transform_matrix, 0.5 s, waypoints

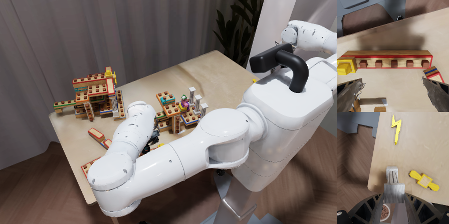R 320 -566 131, 0 -1 -100, 98 18 0, 27. L 347 270 111, 25 -7 -97, 28 96 0, 86. Camera -238 542 957, 57 -40 -71, -58 -82 0
right matrix: -0.178 0.984 0.004 0.320 0.984 0.178 -0.006 -0.566 -0.006 0.003 -1.000 0.131; gripper: 0.027
left matrix: -0.927 0.277 0.252 0.347 0.268 0.961 -0.070 0.270 -0.262 0.002 -0.965 0.111; gripper: 0.086

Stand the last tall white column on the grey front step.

right matrix: -0.177 0.984 0.004 0.325 0.984 0.177 -0.005 -0.554 -0.005 0.003 -1.000 0.167; gripper: 0.000
left matrix: -0.930 0.272 0.248 0.348 0.262 0.962 -0.073 0.270 -0.259 -0.003 -0.966 0.110
